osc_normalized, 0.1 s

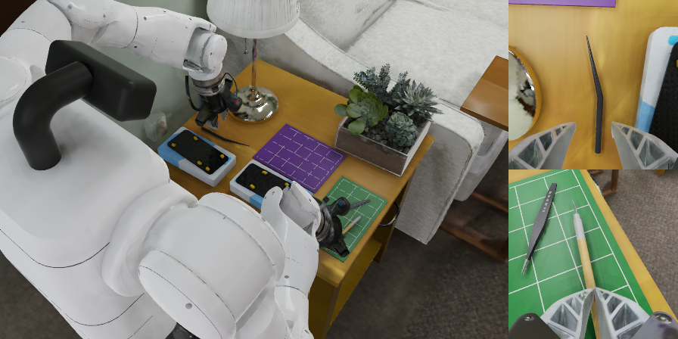R 462 -140 21, 55 -15 -82, -36 -93 -7, 8. L 554 285 75, 20 3 -98, -97 -11 -21, 31. Camera -199 -396 1089, 51 38 -77, 60 -80 0

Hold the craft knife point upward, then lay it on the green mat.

[-0.001, -0.005, -0.009, -0.031, 0.051, -0.033, 1.00, 0.000, 0.000, 0.000, 0.000, 0.000, 0.000, 0.43]
